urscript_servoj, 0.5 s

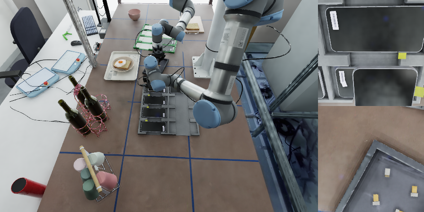R joints 27 -37 76 -87 107 -29, 428 23 56, 0 0 -100, 98 18 0, 18. L joints -43 -105 -95 -130 -128 -159, 442 280 87, -1 -35 -94, 100 -1 -1, 76. Camera 369 1127 995, 3 -58 -82, -100 -4 -1
servoj([0.4635, -0.6460, 1.3275, -1.5205, 1.8757, -0.5032]) # right
rq_move(201) # right
servoj([-0.7529, -1.8328, -1.6500, -2.2736, -2.2422, -2.7676]) # left
rq_move(33) # left

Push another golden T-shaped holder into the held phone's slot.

servoj([0.4529, -0.6345, 1.2859, -1.4878, 1.8619, -0.5157]) # right
rq_move(203) # right
servoj([-0.7529, -1.8351, -1.6496, -2.2716, -2.2410, -2.7688]) # left
rq_move(150) # left
